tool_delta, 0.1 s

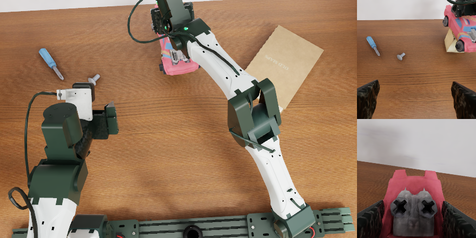R -33 736 602, -15 58 80, 98 -1 20, 73. L -215 664 270, 0 57 82, 100 0 0, 93. Camera 886, -1 94 33, 100 1 0

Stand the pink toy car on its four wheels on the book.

R502502501500501500499 L500500500500500500501
